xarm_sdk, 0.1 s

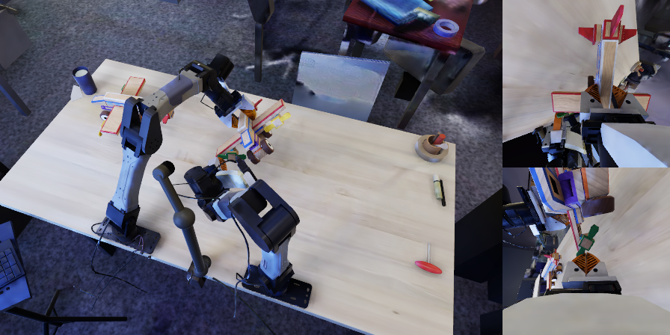R 298 46 96, 90 19 -38, -20 -60 -77, 0. L 459 6 148, 13 -60 -79, 54 -63 56, 31. Camera -246 -248 1037, 51 17 -85, 32 -95 0
right.set_servo_cartesian([298.4, 45.8, 96.5, -116.4, -30.4, -64.2])
right.set_gripper_position(0)
left.set_servo_cartesian([459.2, 5.5, 148.0, 144.7, 13.8, 30.9])
left.set_gripper_position(277)

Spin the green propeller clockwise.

right.set_servo_cartesian([309.7, 50.0, 123.2, -116.6, -31.3, -66.0])
left.set_servo_cartesian([459.0, 5.6, 148.0, 144.7, 13.8, 30.9])
left.set_gripper_position(0)
